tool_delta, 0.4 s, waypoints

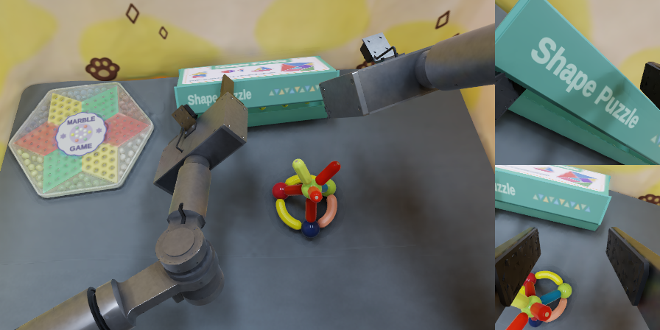R 147 421 315, -19 85 50, 93 0 36, 52. L -74 530 372, 2 38 93, 71 -66 25, 93. Camera 647, -1 91 41, 100 1 0

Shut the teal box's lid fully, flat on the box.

R498495502500500499501 L441478507495482514501
